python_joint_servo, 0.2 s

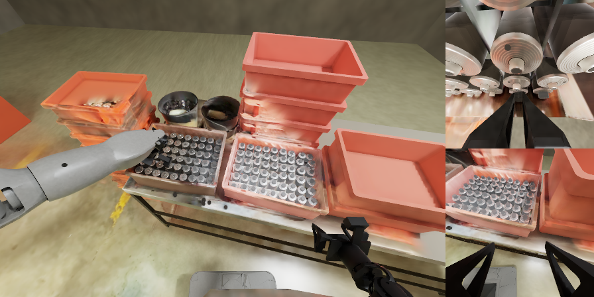R joints 57 -29 -5 146 -34 -29 -26, 282 -276 166, 80 -3 -60, -3 -100 1, 89. L joints 63 56 -90 -90 -45 34 85, 584 419 96, 11 56 -82, -98 19 0, 14. Torso joints -275. Base. Camera 159 60 743, 60 0 -80, 0 -100 0
right.servo_j([1.003, -0.501, -0.086, 2.540, -0.590, -0.515, -0.449])
right.gripper.move(0.089)
left.servo_j([1.092, 0.979, -1.567, -1.570, -0.785, 0.585, 1.480])
left.gripper.move(0.014)
torso.move(-0.275)
base.move(0.000, 0.000, 0.000)

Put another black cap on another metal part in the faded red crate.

left.gripper.move(0.029)
base.move(0.000, 0.000, 0.001)
